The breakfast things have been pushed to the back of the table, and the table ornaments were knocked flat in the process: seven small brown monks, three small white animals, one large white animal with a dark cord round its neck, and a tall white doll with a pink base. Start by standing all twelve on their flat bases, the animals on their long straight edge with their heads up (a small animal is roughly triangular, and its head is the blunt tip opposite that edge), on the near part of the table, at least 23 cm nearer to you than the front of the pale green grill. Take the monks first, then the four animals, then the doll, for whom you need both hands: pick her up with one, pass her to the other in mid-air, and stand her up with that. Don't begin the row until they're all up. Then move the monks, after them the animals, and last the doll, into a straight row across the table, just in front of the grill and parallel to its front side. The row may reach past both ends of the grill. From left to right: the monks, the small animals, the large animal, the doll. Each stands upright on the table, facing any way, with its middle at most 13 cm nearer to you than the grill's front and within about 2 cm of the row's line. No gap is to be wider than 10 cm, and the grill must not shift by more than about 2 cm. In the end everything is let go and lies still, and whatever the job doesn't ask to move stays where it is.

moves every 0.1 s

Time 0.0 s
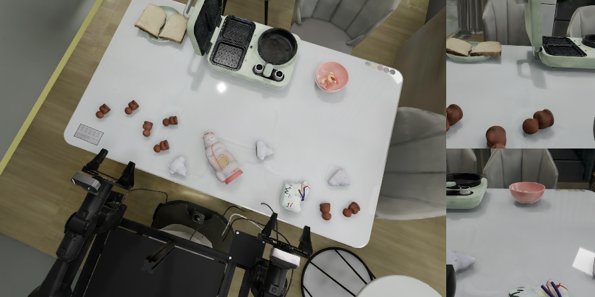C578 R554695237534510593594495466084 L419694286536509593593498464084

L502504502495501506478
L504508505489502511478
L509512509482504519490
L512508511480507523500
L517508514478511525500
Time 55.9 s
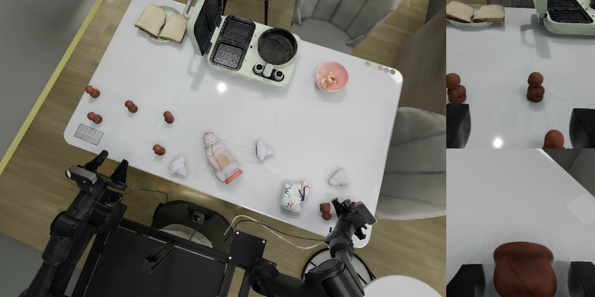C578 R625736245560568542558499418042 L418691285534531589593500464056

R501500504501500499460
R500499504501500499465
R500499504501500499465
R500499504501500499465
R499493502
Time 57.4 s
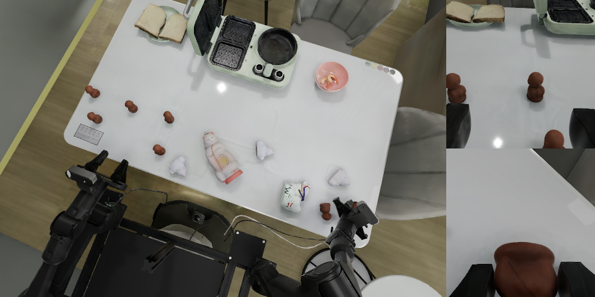C578 R625732245560568542558500418036 L418691285534531589593500464056

hold
R497486502499498499490
R494473504497496498490
R481464508491487492490
R467463511486479488490
R457466511481472484490
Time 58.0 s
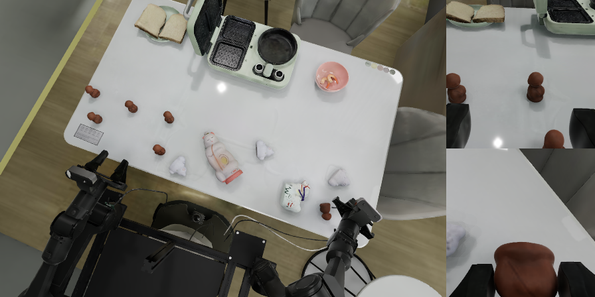C578 R619718248561565546568487428036 L418691285534531589593500464056

R451470510478470482490
R448476508476468480490
R448482507475468480490
R448490506475467480490
R448496505474466480490
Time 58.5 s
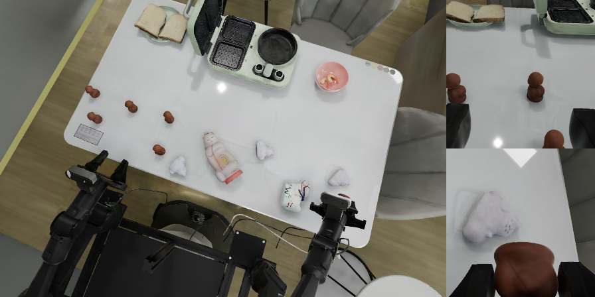C578 R599705252557561555581448473036 L418691285534531589593500464056

R449502505474466480490
R450506504473465480490
R453510502473465479490
R454512501472465479490
R457515500472466479490
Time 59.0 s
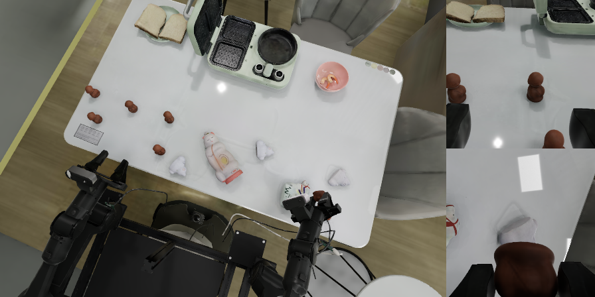C578 R581702254549561562562426525036 L418691285534531589593500464056

R459518499472466478490
R462521498472465476490
R464524497471465475490
R468529496469465474490
R471533495468466474490
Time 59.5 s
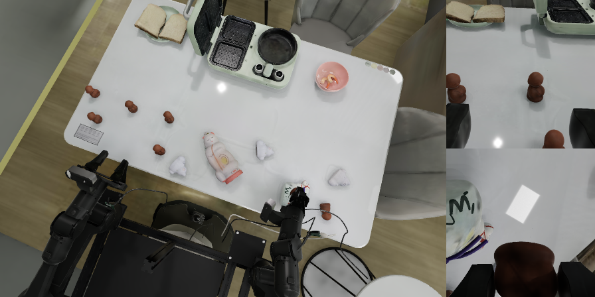C578 R562705256536567565507429570036 L418691285534531589593500464056

R473534496468466473490
R475535497468467471490
R477536496468468470490
R480535496468468468490
R482534496470468466490
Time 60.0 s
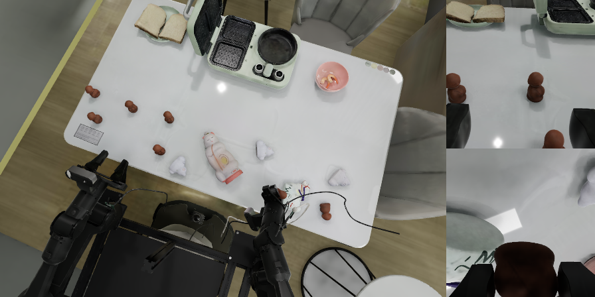C578 R548715258529577557450461578036 L418691285534531589593500464056

R485533495471468464490
R490533494475471465490
R496532494479474465490
R502532494486482472490
R509531494491489478490
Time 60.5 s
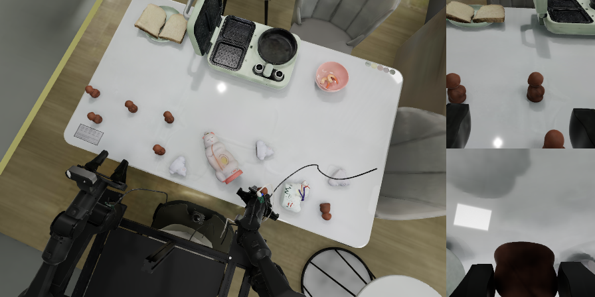C578 R538725259531580552417495556036 L418691285534531589593500464056

R515526493494496484490
R517521493496499487490
R519516492497500487490
R520513492497500487490
R521509492497500487521
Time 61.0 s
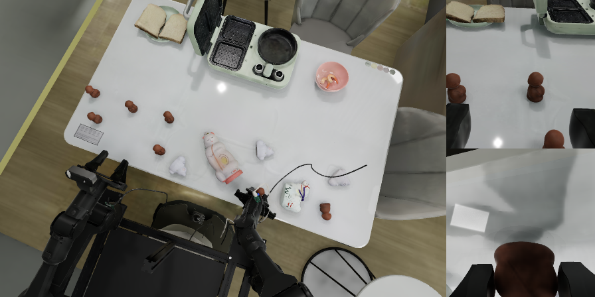C578 R536733258530580551415498553037 L418691285534531589593500464056

R521506492497501487521
R520495490497501486517
R520486488498502485500
R512479485497501489500
R506476483497501492500
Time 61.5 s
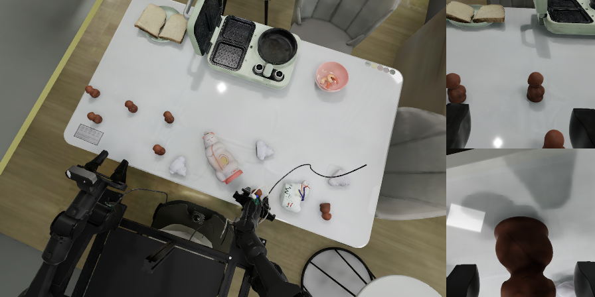C578 R534729257528580553414496551055 L418691285534531589593500464056

R502479483496501495500
R502484483496501495500
R508493486496501493500
R515500489495502490500
R519504491495502488500
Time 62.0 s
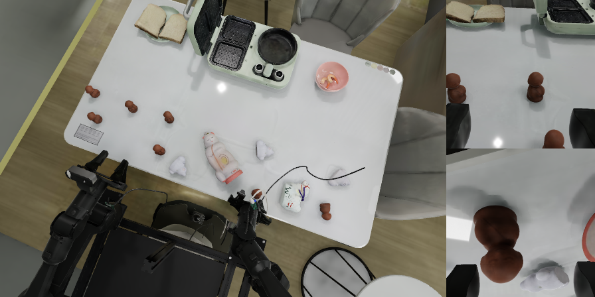C578 R528722254521582554414489550055 L418691285534531589593500464056

R519505492495502487500
R519505493495502487500
R519505493495502488500
R517505494496502489500
R513504495497501492500
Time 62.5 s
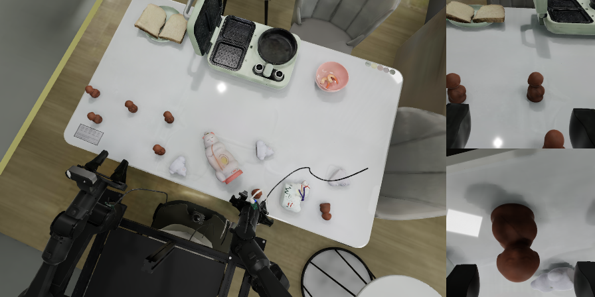C578 R531723253526582552414495551055 L418691285534531589593500464056

R510502497498501494500
R506501498499500496500
R504501498
R503501499
R502501499
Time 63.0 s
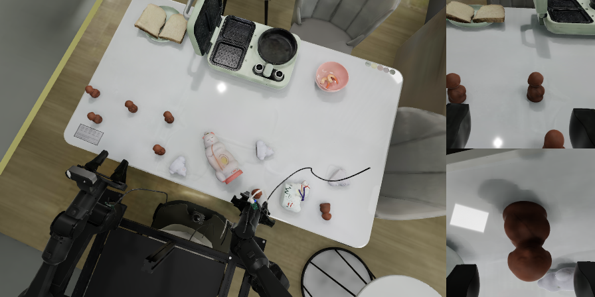C578 R533723253530581551414500552055 L418691285534531589593500464056

hold
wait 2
R496487497501500500500
R492473494503500499500
R495465486502510504500
R499463480500519509500
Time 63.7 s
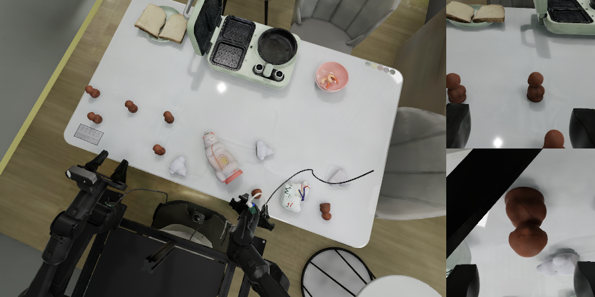C578 R532716250533580551416499555055 L418691285534531589593500464056

R508476479498531515500
R514488481498539518500
R516498486499544520507
R516502490500546520507
R514504494501545519500
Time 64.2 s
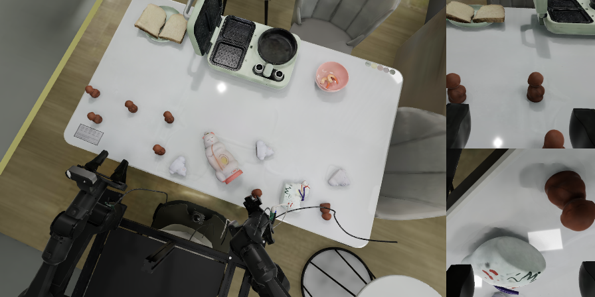C578 R539713243537589528458488590062 L418691285534531589593500464056

R513505496502545519500
R511506498503546518500
R510506499504546518500
R509505500505547518500
R508505501505547517500
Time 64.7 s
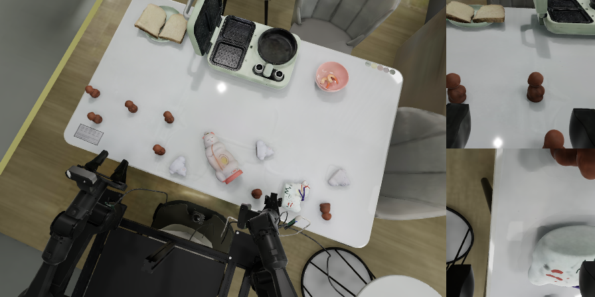C578 R546715240529595509523484596062 L418691285534531589593500464056

R507505503506547517500
R506505504506547517500
R506505505506548516500
R506504507507548516500
R506504508507548516500
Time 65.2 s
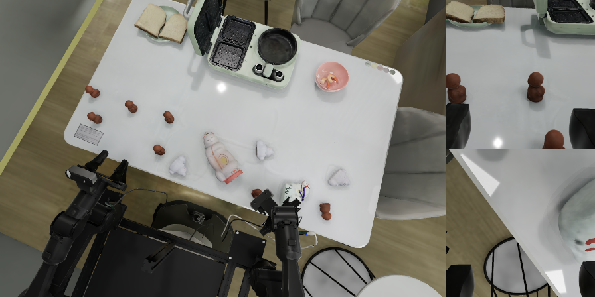C578 R551718238514599497578491561062 L418691285534531589593500464056

R506503509507548515500
R507503511507549515500
R508502513508549515500
R509502514508550514500
R511501515508550514500
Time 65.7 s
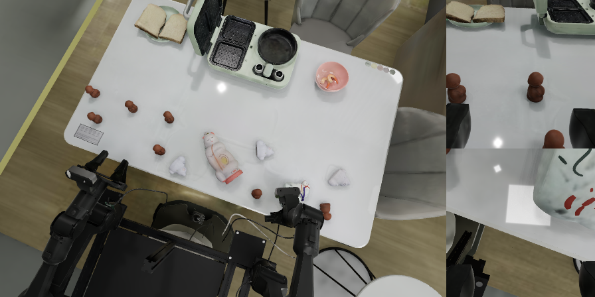C578 R556720238495600496600505501062 L418691285534531589593500464056

R513500516508550514500
R515499517508550513500
R517499518508550513500
R519498518508550513500
R521497518508550514500
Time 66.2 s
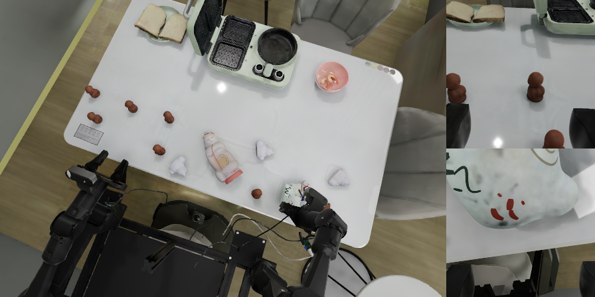C578 R563722239479598506578520441062 L418691285534531589593500464056

R522497518508550514500
R523496517508550514500
R525495517508551514500
R527494517508551515500
R529494517508550515500
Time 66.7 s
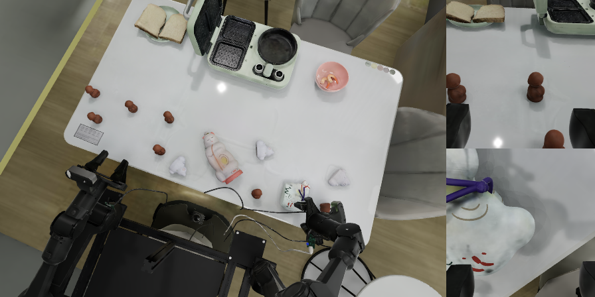C578 R571723240470592524522531408062 L418691285534531589593500464056

R530493516509550516500
R531492515509550517500
R532492514509550518500
R532493513509549519500
R531493512509548520500
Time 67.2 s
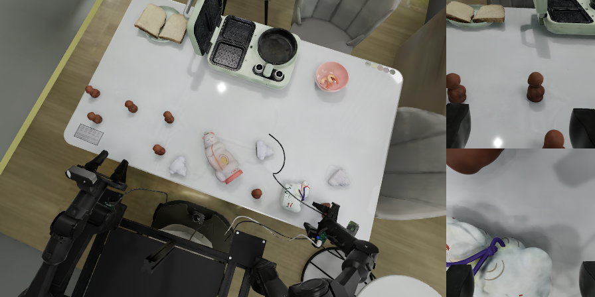C578 R581724240471584546457531415062 L418691285534531589593500464056

R531493511509548521500
R532494508509547522500
R533494506509547523500
R534494504509545522500
R534494502510544522500
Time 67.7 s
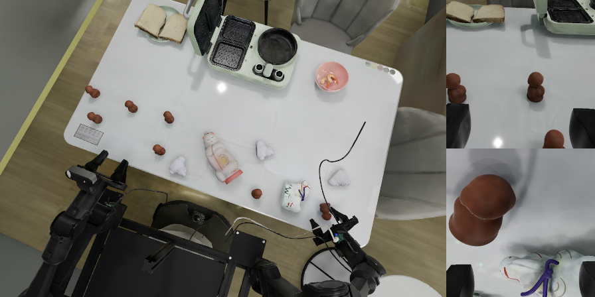C578 R592726239479575563412513455062 L418691285534531589593500464056

R531494501509538519500
R528493500509533516500
R520491503507523509500
R514489505507515504500
R510488507506510502500
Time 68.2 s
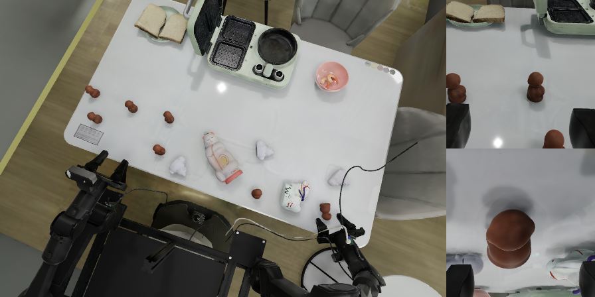C578 R598728237487571570402500482062 L418691285534531589593500464056

R509488507506508501500
R508488507506507501500
R509487507506507500500
R507488507505506500500
R505490506504504500500
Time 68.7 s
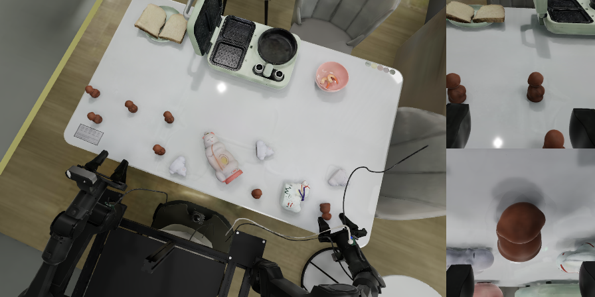C578 R600726238490568572401500487062 L418691285534531589593500464056

R502492504503502500500
R500495502
R500497501
hold
hold
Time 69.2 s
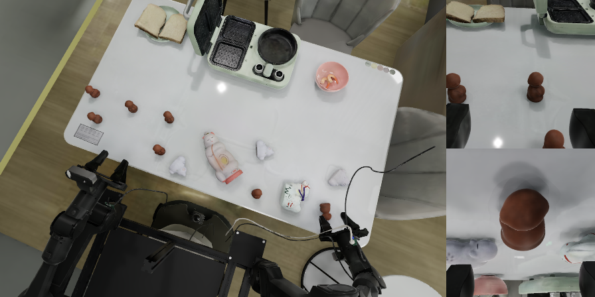C578 R600725239491567574401500489062 L418691285534531589593500464056

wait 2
R499510505499503500500
R498520510498505500500
R498528515497505499500
R499533517497503499500
R499530515498501499500
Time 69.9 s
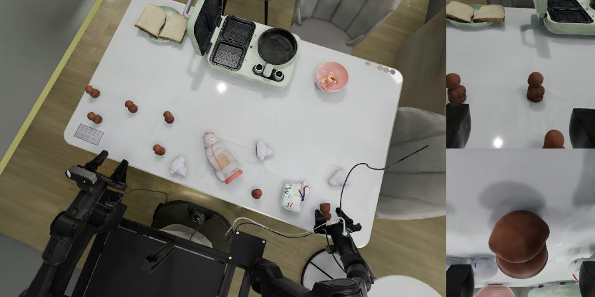C578 R599732244495568574400499494062 L418691285534531589593500464056

R499525512
R499516507498499498460
R499510503498499499460
R499507500498498499460
R498506500499498500465
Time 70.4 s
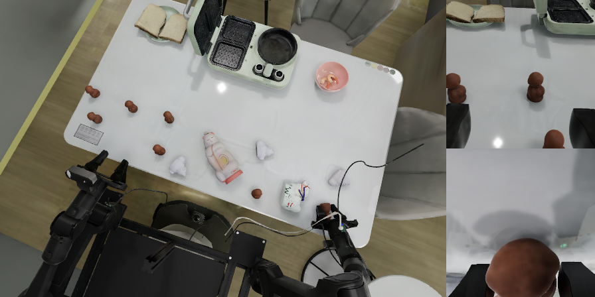C578 R599736246497568573400500496036 L418691285534531589593500464056

R497506500498498500465
R497506499498498500465
R499497500499499500490
R501488500
R501489500
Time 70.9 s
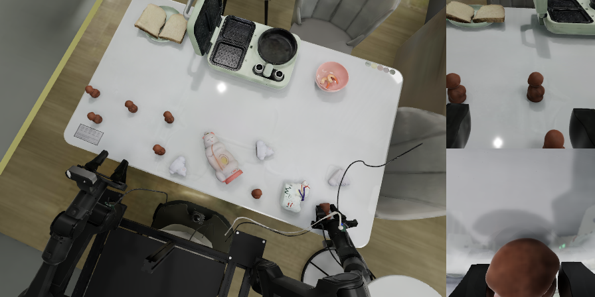C578 R599735246496568573400499496036 L418691285534531589593500464056

R502490500
R503492501
R503492501
R504492501
R504492501
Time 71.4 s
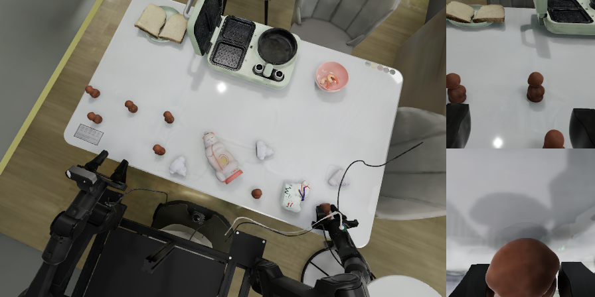C578 R599734246496569572400499495036 L418691285534531589593500464056

R503494501
R501496501
R500497501
hold
hold
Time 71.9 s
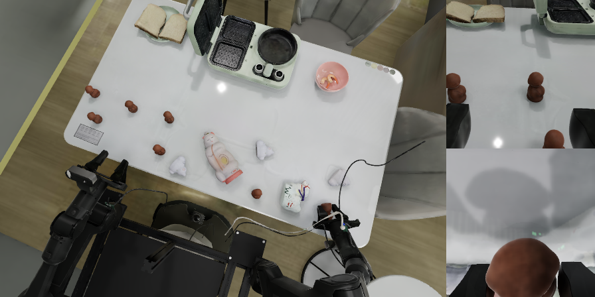C578 R599733246496569573400500495036 L418691285534531589593500464056

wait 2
R498487503500498498490
R496475507500496497490
R484469517499487491490
R473471525497478486490
R464474529495471481490
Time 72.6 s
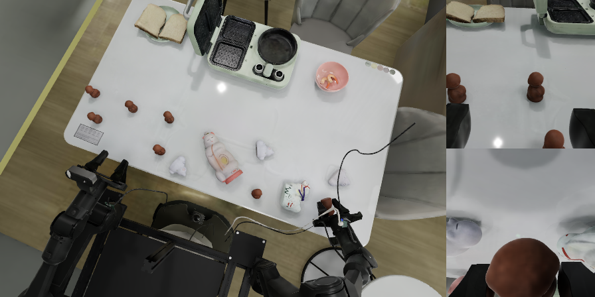C578 R594723252492570571403511478036 L418691285534531589593500464056

R461476530495468477490
R461477528496468475490
R464478527497469473490
R465479526499469471490
R466479526501468471490
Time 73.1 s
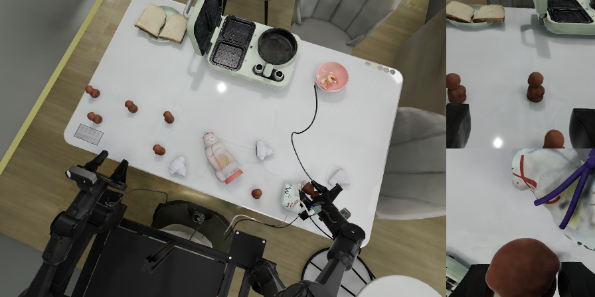C578 R573712263481577562434537434036 L418691285534531589593500464056

R467480528502468471490
R468481530503468471490
R468483533505468470490
R468484536506467471490
R467486540508467471490
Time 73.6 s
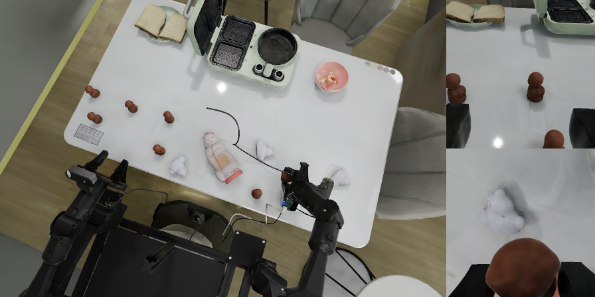C578 R553705272475582551492551414036 L418691285534531589593500464056

R466487544509467472490
R463489547511468473490
R460490550513468474490
R455489551515468475490
R451488553517468476490
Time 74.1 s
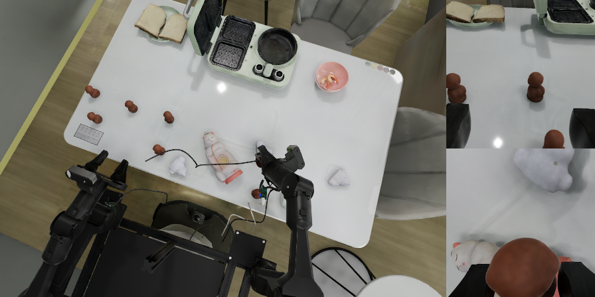C578 R534702283475587543545550426036 L418691285534531589593500464056

R446487553519469477490
R442486554521469479490
R438486554523470480490
R435485554524470481490
R432486553526471482490
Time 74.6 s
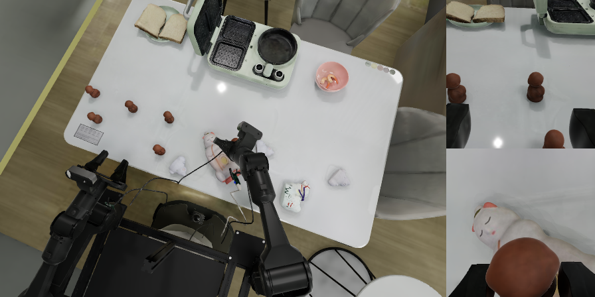C578 R506704297478589541587537467036 L418691285534531589593500464056

R429486552527471483490
R428489552528472485490
R427490553528473486490
R425493551529474487490
R424495548529474488490
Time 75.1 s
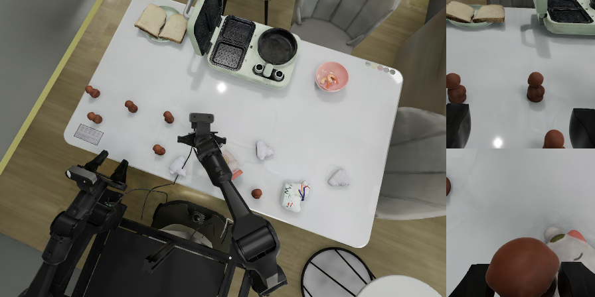C578 R480712309483587546598516507036 L418691285534531589593500464056

R428496540528476491490
R432494535527477494490
R444491529524482499490
R454488526522486502490
R467486522519490505490
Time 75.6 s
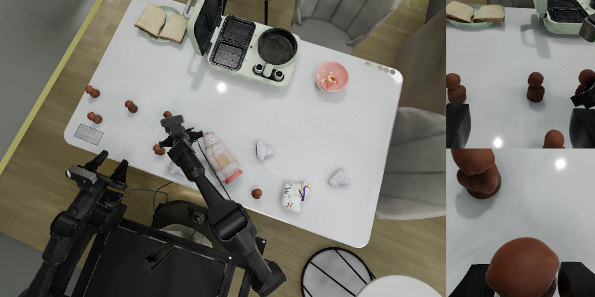C578 R463727314484585551596500530036 L418691285534531589593500464056

R475485519517492507490
R479481518516493508490
R479478517515494509490
R480474517515494508521
R481470517514494508521
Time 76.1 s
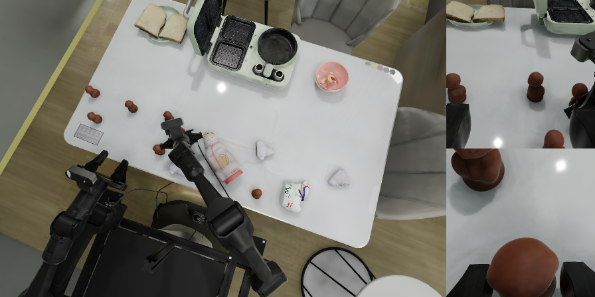C578 R462733314484584551595499531047 L418691285534531589593500464056

R481467517515494508517
R481466517515494508500
R481466516514494508500
R481466516514494508500
R481466516514494508500
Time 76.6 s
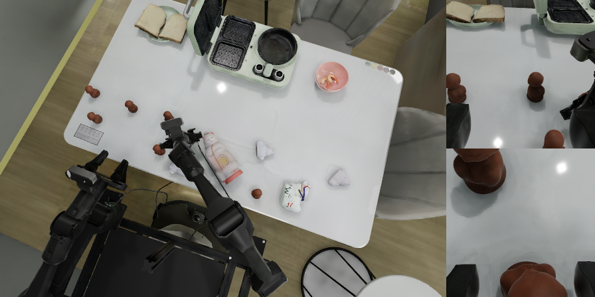C578 R461732315483583552595500531056 L418691285534531589593500464056

R483468515513495508500
R484472513512496507500
R487480509509497505500
R490489506505498504500
R493495503503499503500
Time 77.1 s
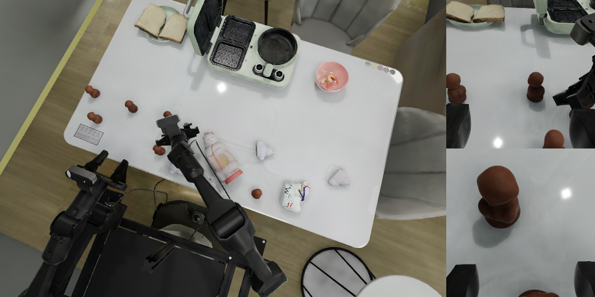C578 R458726318477577560594500535056 L418691285534531589593500464056

R496497502
R497498501
hold
hold
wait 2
R503490492
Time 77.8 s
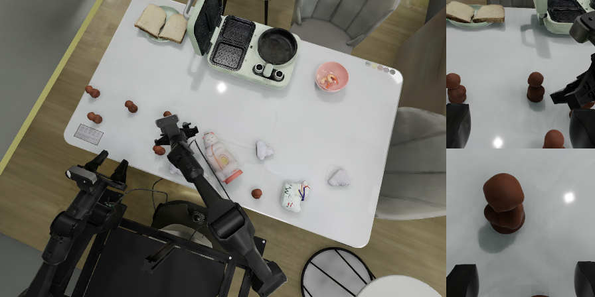C578 R457725319476576561594501535056 L418691285534531589593500464056

R506479483499500499500
R519468476498500498528
R531461472497500496528
R553473473494499492514
R568487476491499488500
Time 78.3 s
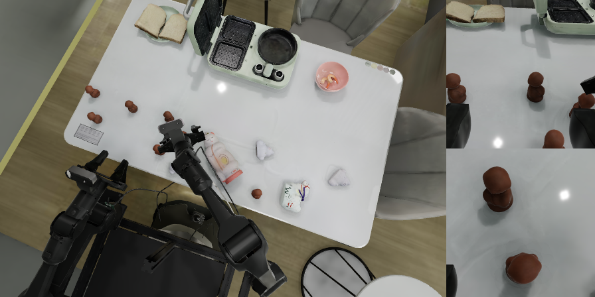C578 R464711310477577560593499537083 L418691285534531589593500464056

R581503478488498487500
R584512477485497486500
R582518476484496488500
R580521475483496490500
R579524474483497494500
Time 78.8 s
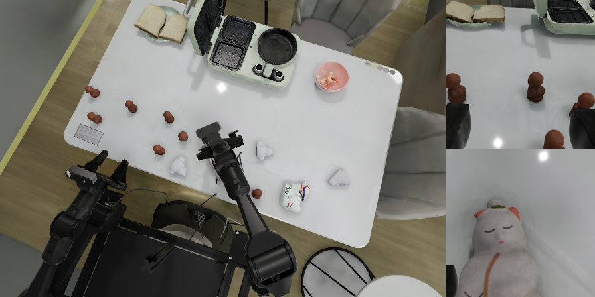C578 R501709301489588546590490541083 L418691285534531589593500464056

R578525473482498496500
R576526472482498499500
R573527471482499501500
R571526469483499505500
R569526468484499508500
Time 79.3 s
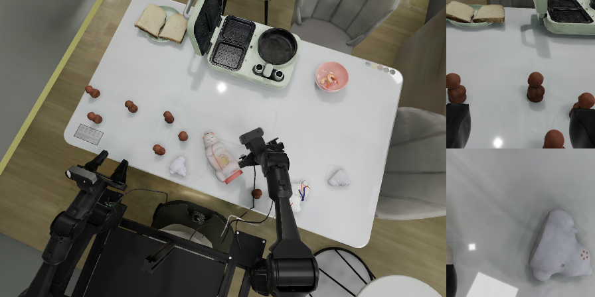C578 R532713294491594534590493543083 L418691285534531589593500464056

R566527466486499511500
R563528465487499514500
R561525467492499517500
R560522469495499519500
R558522472500498520500
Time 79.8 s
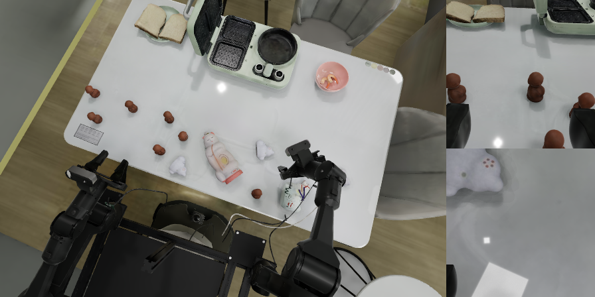C578 R568717283482594530591504542083 L418691285534531589593500464056

R556521475504498521500
R559518479509498518500
R562517482513498515500
R562516481515498511500
R560516478516498509500
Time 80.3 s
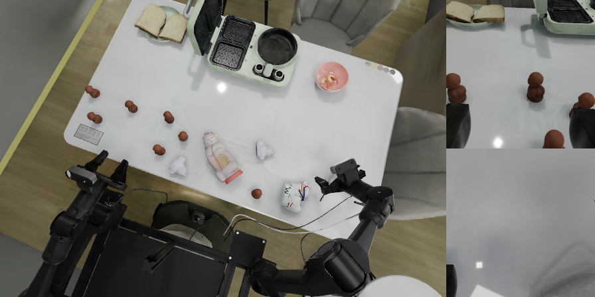C578 R602722274479587544591501542083 L418691285534531589593500464056

R548515478514498508500
R538513480513498507500
R514509490510498509500
R495506499507497511500
R483504505505497513500
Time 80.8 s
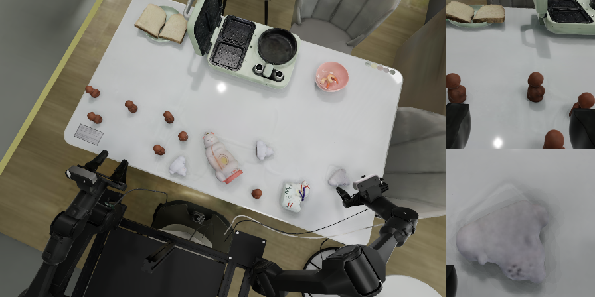C578 R620726267484584552590491542083 L418691285534531589593500464056

R480503506505498513500
R480503505505498514500
R480503505504498514500
R482502504503498512500
R486500502503499509500
